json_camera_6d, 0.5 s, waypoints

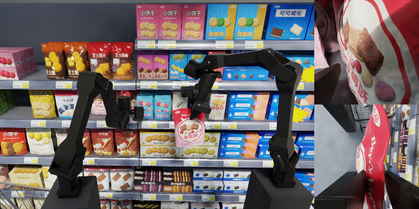R 143 49 891, -33 88 34, -4 -37 93, 19. L -165 29 1150, -6 -21 98, 100 -1 6, 76. Camera 538, 0 -92 -39
{"right": {"position": [0.143, 0.049, 0.891], "rotation": [-0.943, -0.294, -0.157, -0.038, -0.374, 0.927], "gripper": 0.019}, "left": {"position": [-0.165, 0.029, 1.150], "rotation": [0.000, -0.978, -0.207, 0.998, -0.012, 0.059], "gripper": 0.076}}

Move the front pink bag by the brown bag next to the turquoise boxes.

{"right": {"position": [0.136, 0.046, 0.898], "rotation": [-0.943, -0.292, -0.160, -0.042, -0.373, 0.927], "gripper": 0.013}, "left": {"position": [-0.165, 0.028, 1.150], "rotation": [0.001, -0.978, -0.207, 0.998, -0.012, 0.059], "gripper": 0.076}}
